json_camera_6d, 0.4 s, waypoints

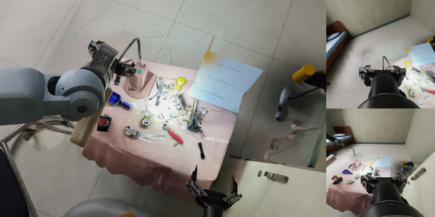R 151 179 693, 19 -64 75, 97 24 -4, 104. L -138 -176 734, 10 -49 86, 83 53 20, 103. Camera 949, 0 -27 -96
{"right": {"position": [0.151, 0.179, 0.693], "rotation": [0.149, -0.734, -0.663, 0.971, 0.236, -0.042], "gripper": 0.104}, "left": {"position": [-0.138, -0.176, 0.734], "rotation": [0.555, -0.693, -0.460, 0.826, 0.527, 0.202], "gripper": 0.103}}

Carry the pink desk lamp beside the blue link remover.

{"right": {"position": [0.151, 0.179, 0.693], "rotation": [0.149, -0.734, -0.663, 0.971, 0.236, -0.042], "gripper": 0.104}, "left": {"position": [-0.140, -0.168, 0.689], "rotation": [0.559, -0.693, -0.455, 0.822, 0.535, 0.194], "gripper": 0.104}}
